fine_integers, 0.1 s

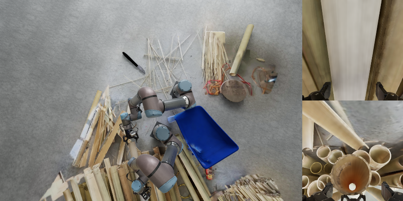R 200 454 165, -60 71 -37, -76 -65 0, 87. L -87 792 187, -34 40 -85, -76 -65 0, 81. Camera 116 208 1648, 7 -15 -99, -90 -44 0
19954,45398,16534,-20618,9554,13940,8679,-8658,79198,18714,-25564,11840,7255,8092

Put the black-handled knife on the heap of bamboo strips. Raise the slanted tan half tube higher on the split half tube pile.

23894,40496,18867,-20784,9526,13829,8715,-6467,76644,23861,-25559,11825,7279,8060
